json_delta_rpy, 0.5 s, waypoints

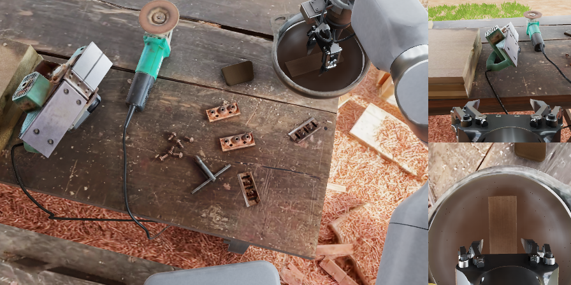R 661 -338 40, -1 3 -100, 97 23 0, 67. L 299 451 154, 75 -29 -59, -37 -93 -2, 88. Camera 130 -6 885, 37 -4 -93, -12 -99 0

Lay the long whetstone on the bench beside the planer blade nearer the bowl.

{"right": {"position": {"x": 0.5, "y": 0.2, "z": 1.9}, "rotation": {"roll": -0.1, "pitch": -0.1, "yaw": 0.0}, "grip": 0.35}}
